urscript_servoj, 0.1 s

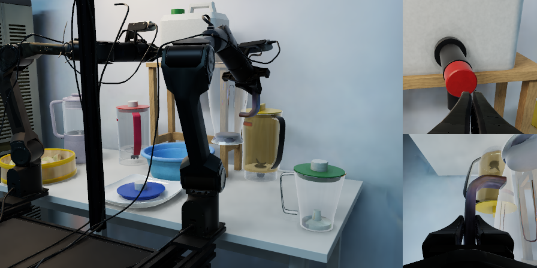R joints 10 64 -66 -25 51 25, 320 -301 327, 75 -18 -64, 15 98 -9, 16. L joints -65 79 -73 -86 -51 84, 311 16 436, 97 -23 0, -23 -97 0, 0. Camera -817 -725 421, 87 46 -18, 47 -88 -1
servoj([0.1673, 1.1102, -1.1494, -0.4276, 0.8972, 0.4316]) # right
rq_move(214) # right
servoj([-1.1428, 1.3806, -1.2681, -1.5089, -0.8941, 1.4650]) # left
rq_move(255) # left

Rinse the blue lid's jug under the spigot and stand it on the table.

servoj([0.0789, 1.1160, -1.2489, -0.3770, 0.9788, 0.3644]) # right
rq_move(255) # right
